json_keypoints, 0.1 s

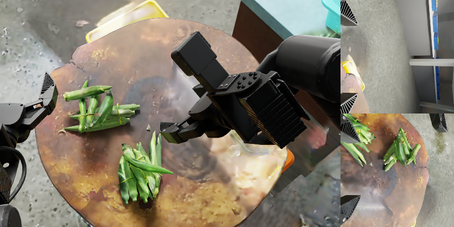R 433 -73 301, 44 36 -82, 60 -80 -2, 90. L 580 214 294, 94 -17 -29, -18 -98 0, 108. Camera 148 11 957, 39 -9 -92, -21 -98 0
{"right": {"points": [380.4, -115.9, 400.2, 400.2, -29.4, 302.6, 466.3, -117.1, 300.1]}, "left": {"points": [467.5, 234.6, 328.8, 568.8, 150.8, 294.0, 592.1, 276.7, 294.2]}}

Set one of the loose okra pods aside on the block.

{"right": {"points": [373.5, -96.4, 404.5, 383.3, -14.5, 301.5, 454.5, -98.4, 300.3]}}
